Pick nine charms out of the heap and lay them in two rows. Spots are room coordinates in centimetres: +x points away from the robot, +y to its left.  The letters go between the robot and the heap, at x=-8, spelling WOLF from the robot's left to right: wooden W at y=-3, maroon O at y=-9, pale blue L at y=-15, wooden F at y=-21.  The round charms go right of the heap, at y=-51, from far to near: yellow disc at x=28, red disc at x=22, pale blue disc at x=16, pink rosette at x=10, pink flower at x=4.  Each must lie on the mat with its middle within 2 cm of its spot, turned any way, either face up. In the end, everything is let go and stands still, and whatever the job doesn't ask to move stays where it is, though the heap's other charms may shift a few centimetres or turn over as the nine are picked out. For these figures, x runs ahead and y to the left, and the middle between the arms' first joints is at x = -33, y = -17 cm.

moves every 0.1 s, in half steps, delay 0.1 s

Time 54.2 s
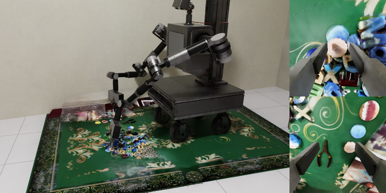C520 R442712734500600500435500576054e496648805 L443730631476596484474509596033e518598612

hold
L499506504
L497514509
L499510506
L503510504
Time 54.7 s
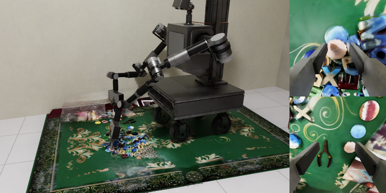C520 R442712734500600500435500576054e496648805 L442731632476596484474510596033e519600614

L500510500e512522498
L502510502e512524496
L503508506
L500506500
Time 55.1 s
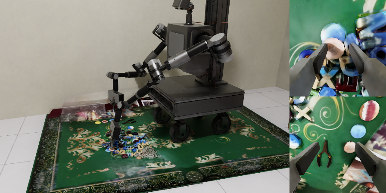C520 R442712734500600500435500576054e496648805 L442733633476596484475509596033e521604614

L500506500
L500506500
L500506502
L502506502e510516498
